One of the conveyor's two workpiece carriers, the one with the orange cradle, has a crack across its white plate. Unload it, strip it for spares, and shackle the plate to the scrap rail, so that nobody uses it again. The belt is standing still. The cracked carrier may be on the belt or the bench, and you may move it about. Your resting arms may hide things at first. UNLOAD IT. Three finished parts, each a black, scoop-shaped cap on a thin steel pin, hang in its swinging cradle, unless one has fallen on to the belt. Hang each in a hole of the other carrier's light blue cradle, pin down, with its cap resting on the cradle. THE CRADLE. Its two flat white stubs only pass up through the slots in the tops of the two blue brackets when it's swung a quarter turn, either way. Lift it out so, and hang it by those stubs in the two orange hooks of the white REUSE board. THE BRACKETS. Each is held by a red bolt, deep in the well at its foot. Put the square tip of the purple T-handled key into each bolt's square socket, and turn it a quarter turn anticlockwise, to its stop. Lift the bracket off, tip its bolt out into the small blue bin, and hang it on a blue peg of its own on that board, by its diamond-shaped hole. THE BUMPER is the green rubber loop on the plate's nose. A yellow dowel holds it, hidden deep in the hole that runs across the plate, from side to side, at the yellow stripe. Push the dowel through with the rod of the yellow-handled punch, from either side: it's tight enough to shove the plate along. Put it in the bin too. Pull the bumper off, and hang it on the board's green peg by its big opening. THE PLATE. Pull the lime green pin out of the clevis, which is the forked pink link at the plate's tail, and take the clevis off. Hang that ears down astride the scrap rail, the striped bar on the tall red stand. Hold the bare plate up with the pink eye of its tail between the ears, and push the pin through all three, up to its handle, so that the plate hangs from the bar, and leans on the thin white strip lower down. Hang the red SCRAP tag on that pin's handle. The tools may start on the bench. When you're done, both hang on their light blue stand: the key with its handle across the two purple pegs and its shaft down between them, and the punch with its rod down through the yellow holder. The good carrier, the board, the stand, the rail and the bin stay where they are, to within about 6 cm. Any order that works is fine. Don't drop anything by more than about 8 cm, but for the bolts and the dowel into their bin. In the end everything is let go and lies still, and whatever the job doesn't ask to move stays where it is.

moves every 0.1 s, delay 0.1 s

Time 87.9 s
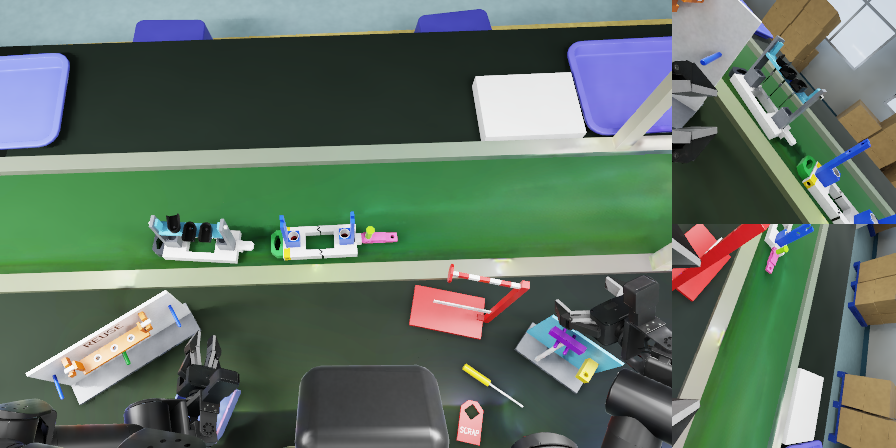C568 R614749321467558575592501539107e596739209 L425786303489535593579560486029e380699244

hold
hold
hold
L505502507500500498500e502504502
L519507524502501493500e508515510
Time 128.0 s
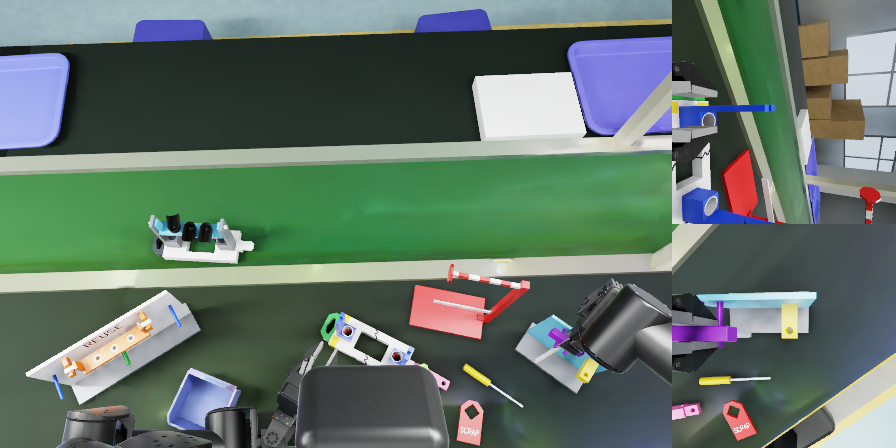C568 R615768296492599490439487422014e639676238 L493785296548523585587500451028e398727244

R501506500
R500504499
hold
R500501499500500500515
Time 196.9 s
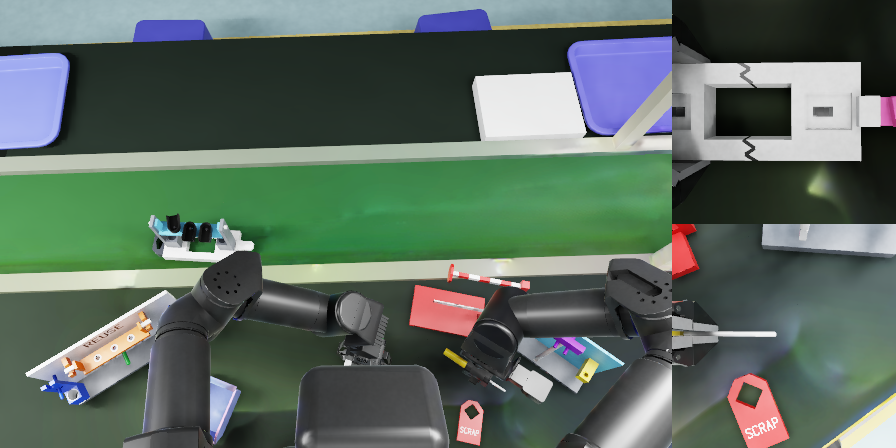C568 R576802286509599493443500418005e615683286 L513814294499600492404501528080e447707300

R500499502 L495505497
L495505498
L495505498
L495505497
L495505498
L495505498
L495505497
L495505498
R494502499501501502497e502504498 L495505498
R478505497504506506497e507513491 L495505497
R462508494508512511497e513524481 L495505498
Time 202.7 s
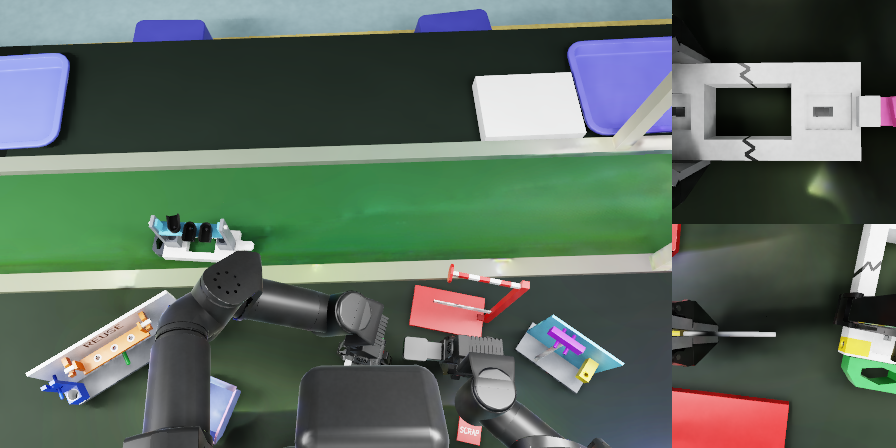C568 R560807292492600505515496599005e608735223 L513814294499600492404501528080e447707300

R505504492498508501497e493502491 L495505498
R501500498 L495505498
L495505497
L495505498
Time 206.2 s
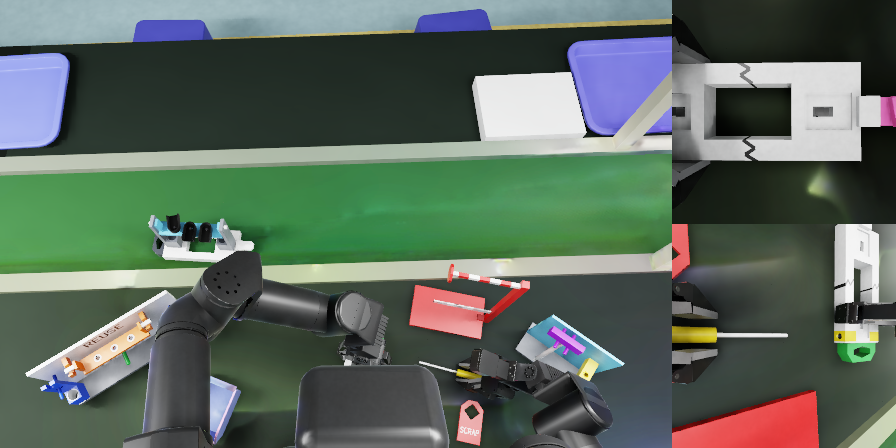C568 R569810286444581516527500596030e610726202 L513814294499600492404501528080e447707300

R508501498502500508500 L495505497
R508500499502500508500 L495505498
R508500499502500508500 L495505498
R506500500502500504500 L495505497
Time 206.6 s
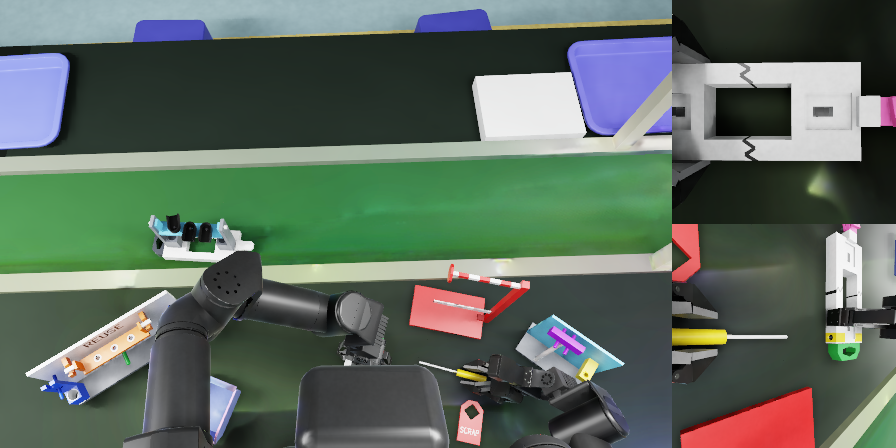C568 R572810285433572519527500596030e611726202 L513814294499600492404501528080e447707300

R505501500501500504500 L495505498
R504499500502500506500 L495505498
R506500500502500506500 L495505497
R505500500502500507500 L495505498
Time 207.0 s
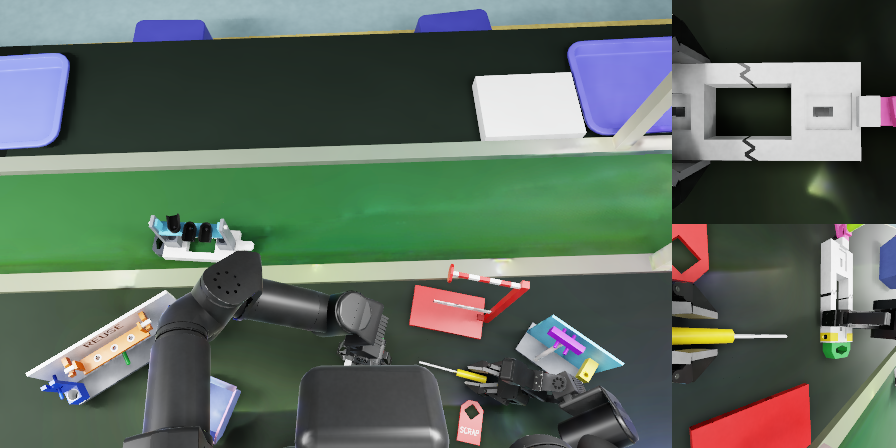C568 R574810285428566521527500596030e610727204 L513814294499600492404501528080e447707300

R504500501501500505500 L495505498
L495505497
L495505498
L495505498
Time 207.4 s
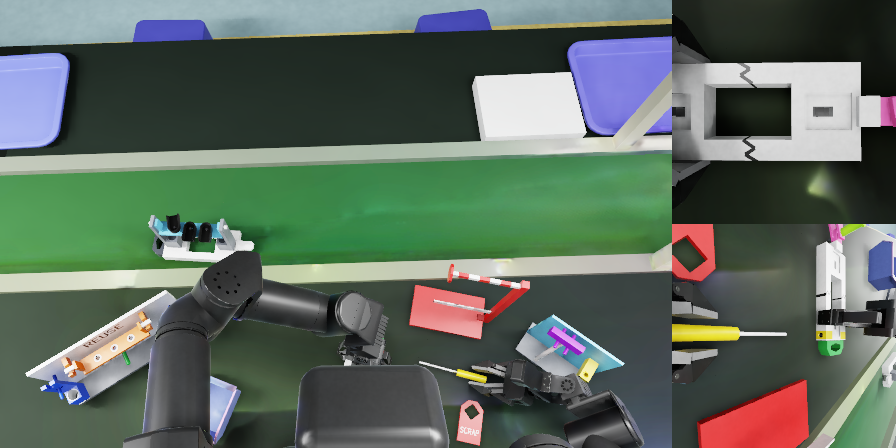C568 R576810285425563521528500596030e610728205 L513814294499600492404501528080e447707300

L495505497
L495505498
L495505498
L495505497
L495505498
R500500500500500500471 L495505498
R500500500500500500471 L495505497
R500500500500500500483 L495505498
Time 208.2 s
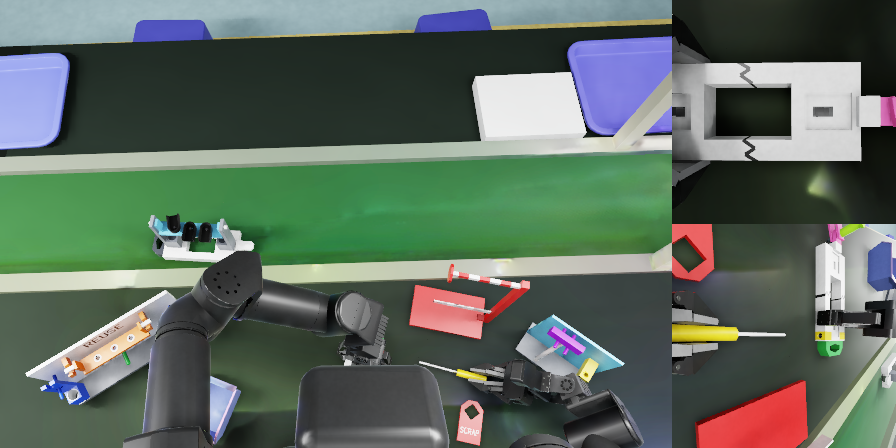C568 R575810285425563521527500596015e610728205 L513814294499600492404501528080e447707300

R500500500500500500487 L495505498
R500500500500500500487 L495505497
R500500500500500500486 L495505498
R500498500 L495505498
R500496500 L495505497
R500497499 L495505498
L495505498
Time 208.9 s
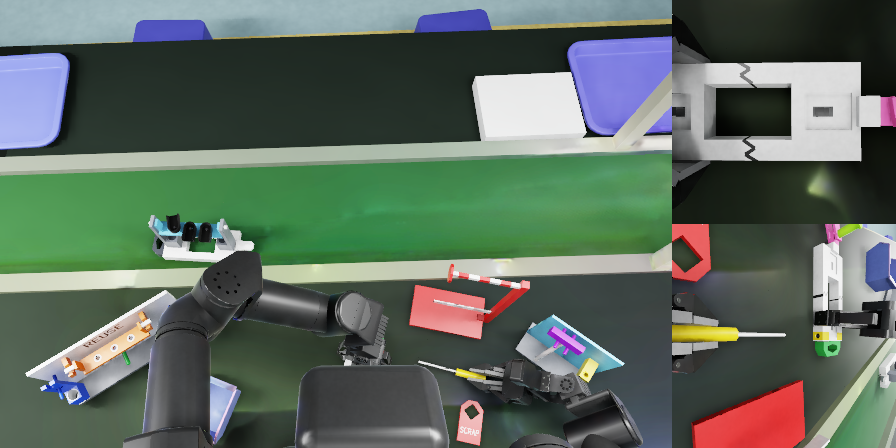C568 R575809285425562521527500596015e610728205 L513814294499600492404501528080e447707300

L495505497
L495505498
L495505498
L495505497
L495505498
L495505498
R485501505501500502490e494505501 L495505497
R456501514502500505490e484514504 L495505498
R446499516502500506490e481517505 L495505498
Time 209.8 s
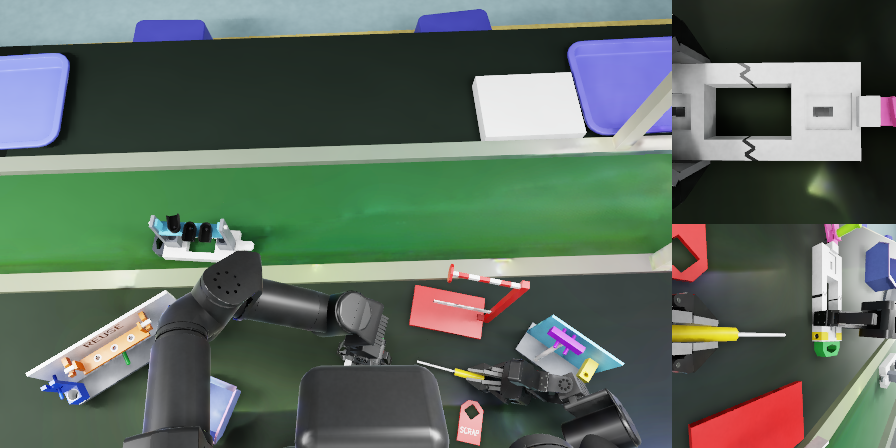C568 R568810287424561522528500596015e609729205 L513814294499600492404501528080e447707300

R468497510502500504490e489509503 L495505497
R491498504 L495505498
L495505498
L495505497
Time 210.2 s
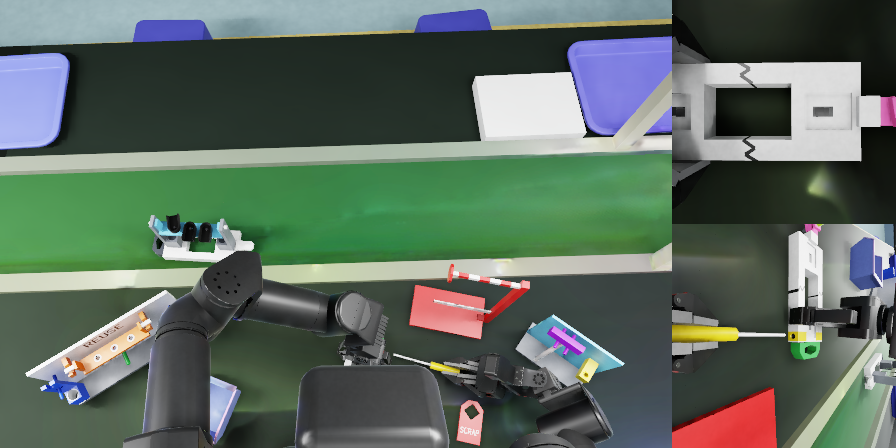C568 R560809289422558523527500596015e605732206 L513814294499600492404501528080e447707300

L495505498
L495505498
L495505497
L495505498
L495505498
R496501502 L495505497
R493501503 L495505498
R494500502 L495505498
R495500502 L495505497
R495501502 L495505498
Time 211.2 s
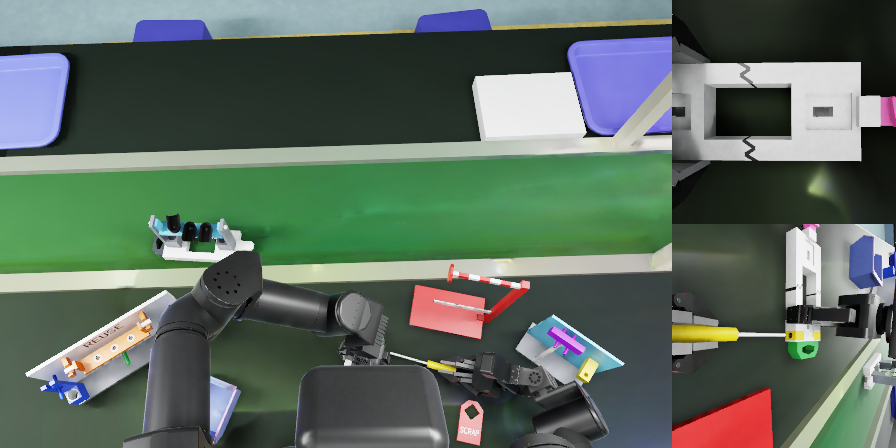C568 R558810290422558523528500596015e604733206 L513814294499600492404501528080e447707300

R494501502 L495505498
R495500502 L495505497
R496500502 L495505498
R496500502 L495505498
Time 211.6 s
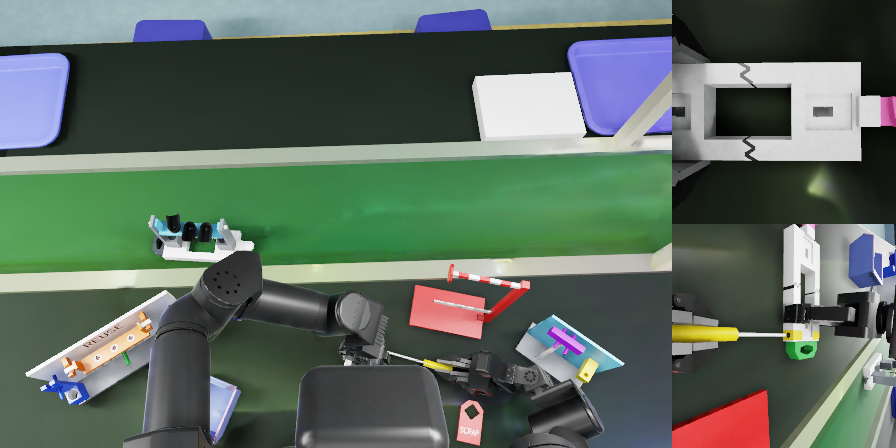C568 R556810290422558523528500596015e603733206 L513814294499600492404501528080e447707300

R496500501 L495505497
R498500500 L495505498
L495505498
L495505497
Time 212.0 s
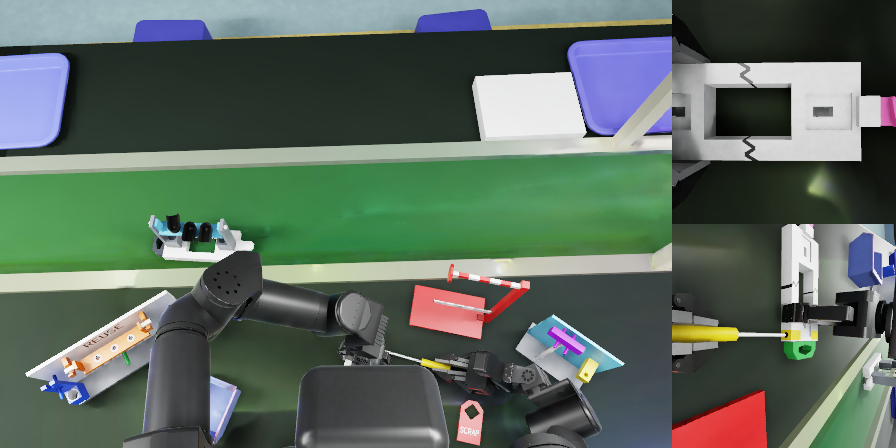C568 R555810291422558523527499596015e603734206 L513814294499600492404501528080e447707300

L495505498
L495505498
L495505497
L495505498
L495505498
R499500501 L495505497
L495505498
L495505498
R498500501 L495505497
R498500501 L495505497
R497500501 L495505498
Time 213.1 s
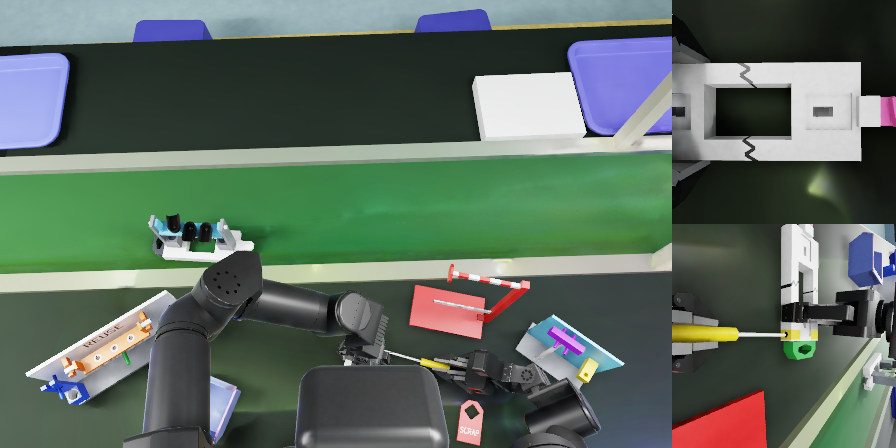C568 R555810291422558523528500596015e603734207 L513814294499600492404501528080e447707300

R496500501 L495505498
R495499501 L495505497
R497499501 L495505498
L495505498
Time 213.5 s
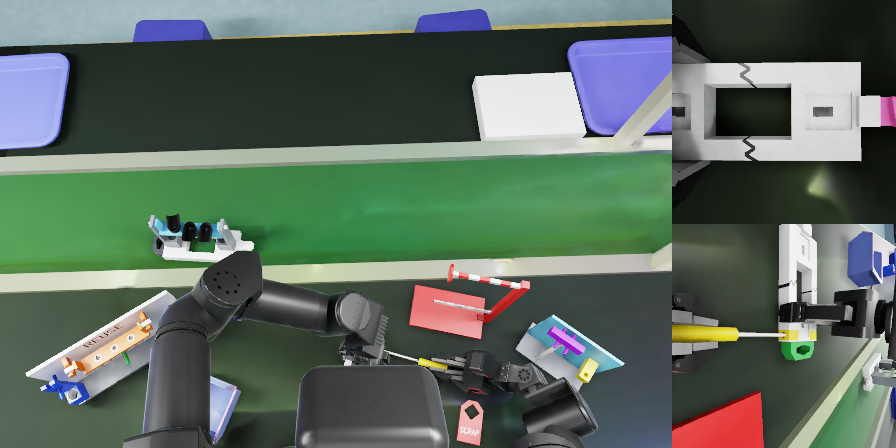C568 R553810291422558523528500596015e602734207 L513814294499600492404501528080e447707300

L495505497
L495505498
L495505498
L495505497
L495505498
L495505498
R498500501 L495505497
R495500502 L495505498
R494500502 L495505498
R494500502 L495505497
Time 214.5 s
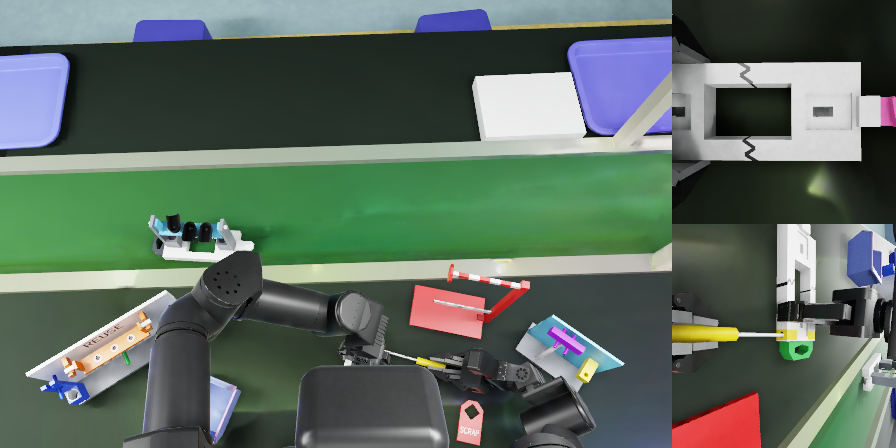C568 R552810292422558523528500596015e602735207 L513814294499600492404501528080e447707300

R493500502 L495505498
R491499502 L495505498
R488498503 L495505497
R485498503 L496505497
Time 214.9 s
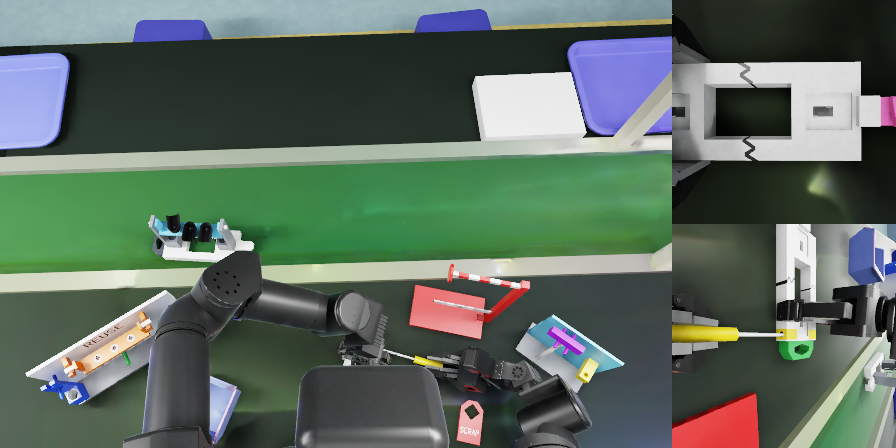C568 R551811292422559523528500596015e601735207 L512814294498600492404501527080e446707300

R484498504 L496505497
R486499504 L496505497
R486499504 L496505497
R486498504 L496505497
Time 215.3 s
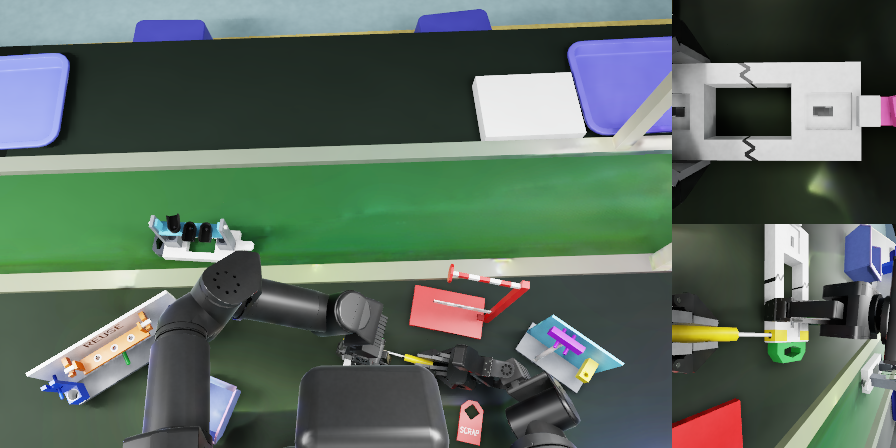C568 R544811294422558523528500596015e599737208 L512814294498600492404501527080e446707300

R486498504 L496505497
R486499504 L496505497
R486499503 L496505497
R489498503 L496505497
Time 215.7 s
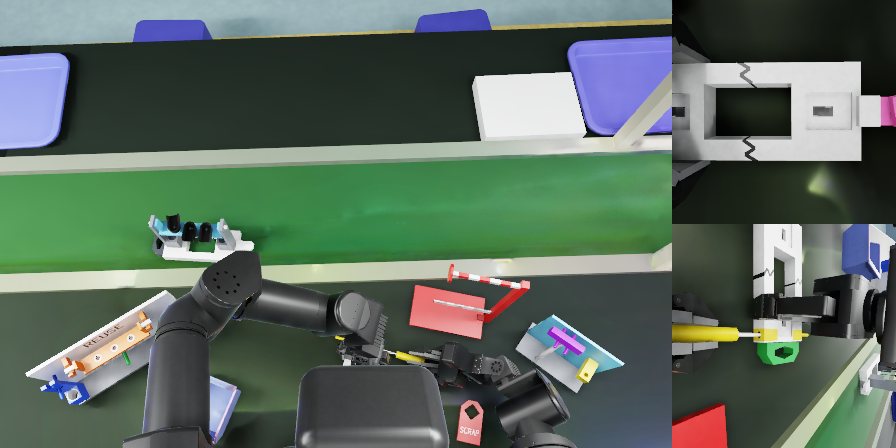C568 R540811295422558523528500596015e597738208 L512814294498600492404501527080e446707300

R491498502 L496505497
R494499502 L496505497
R495499502 L496505497
R495499502 L496505497
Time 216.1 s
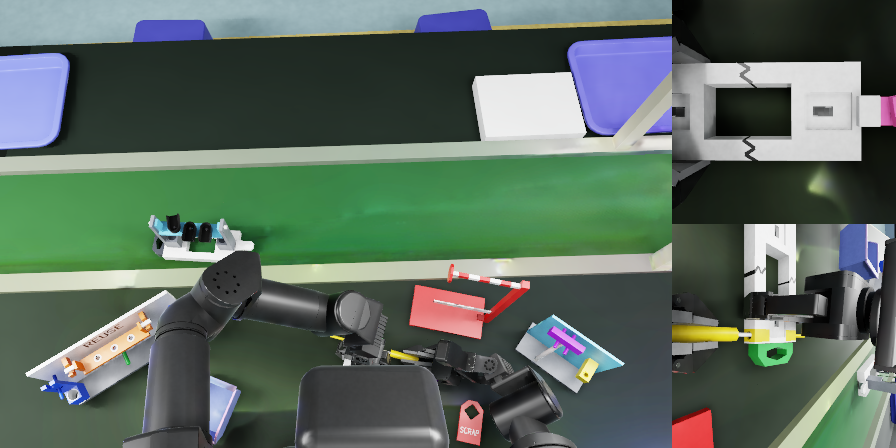C568 R537810296422558523528500596015e596739209 L512814294498600492404501527080e446707300

R495499502 L497505497
R495499502 L497505497
R494499502 L496505497
R496499501 L496505497
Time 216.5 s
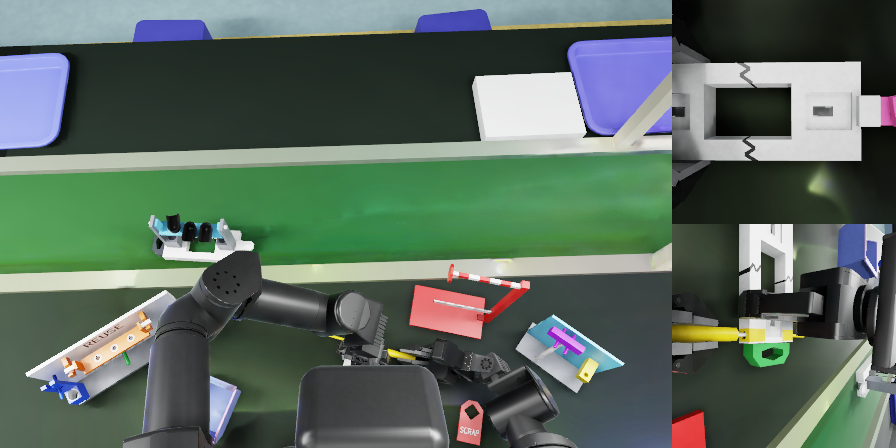C568 R535810296422558523528500596015e595739209 L512814294498600492404501527080e446707300

L496505497
L496505497
L496505497
L496505497
L496505497
L496505497
L496505497
L496505497
R509500497 L496505497
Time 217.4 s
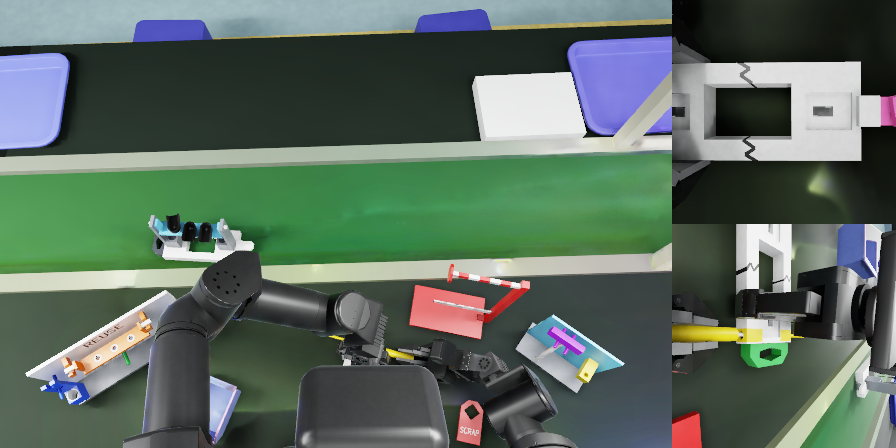C568 R535810296422558523528500596015e595739209 L512814294498600492404501527080e446707300

R518500495 L496505497
R524501493 L496505497
R525502492 L496505497
R526503492 L496505497
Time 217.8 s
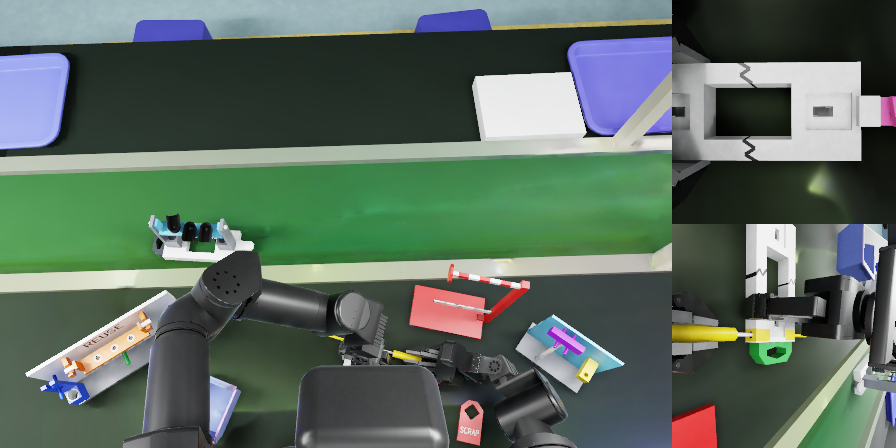C568 R541809295421557523527499596015e598738208 L512814294498600492404501527080e446707300

R526503492 L496505497
R526503492 L496505497
R526503492 L496505497
R526503492 L496505497
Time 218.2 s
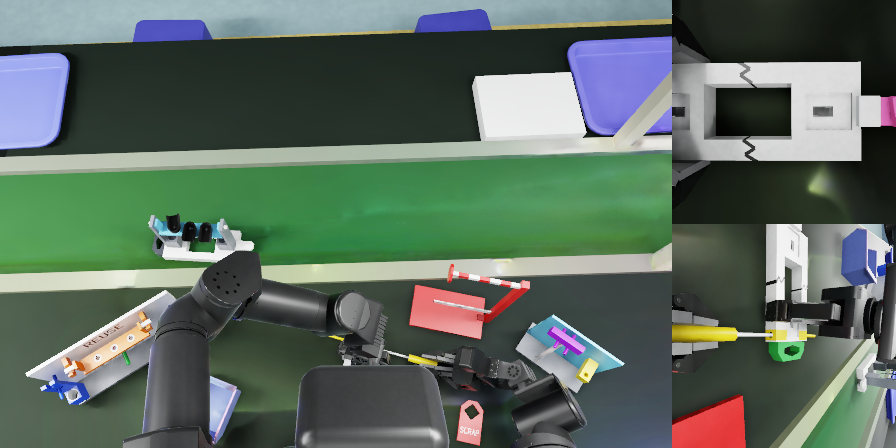C568 R549809293421557523527499596015e601735207 L512814294498600492404501527080e446707300

R526503492 L496505497
R516503494 L496505497
R507503496 L496505497
R506492496 L496505497
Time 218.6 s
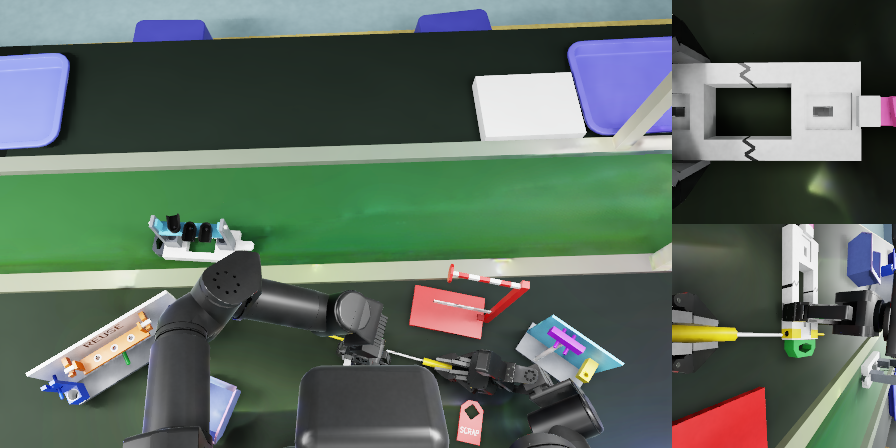C568 R556809291421557523528499596015e604733206 L512814294498600492404501527080e446707300

R509481496 L496505497
R512477496 L496505497
R511477495 L496505497
R507487495 L496505497
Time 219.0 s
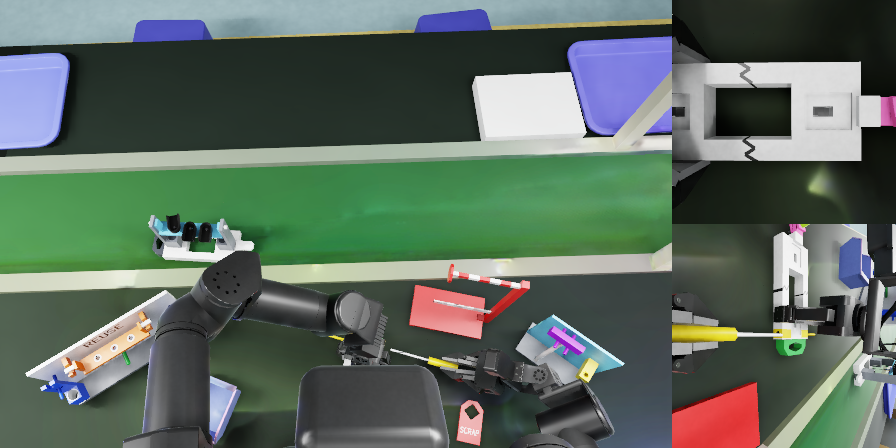C568 R559801290421557523528499596015e606730203 L512814294498600492404501527080e446707300

R504497497 L496505497
R503502497 L496505497
R502502498 L496505497
R502502498 L496505497
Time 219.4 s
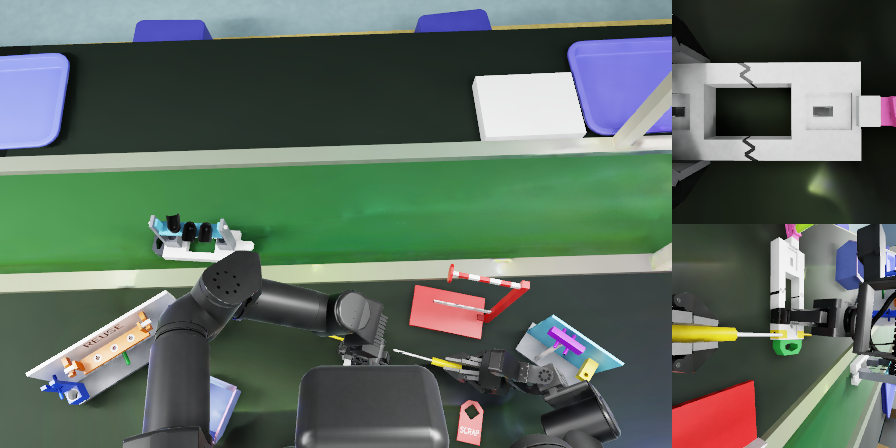C568 R560799290421557523528499596015e608728201 L512814294498600492404501527080e446707300

R502502498 L496505497
R502501499 L496505497
L496505497
R503500498500500498490e501498497 L496505497
R510497493501500494490e500493489 L496505497
R520491488503499488490e500487478 L496505497
R532485483504499483490e499480469 L496505497
R541479478505500478490e498472462 L496505497
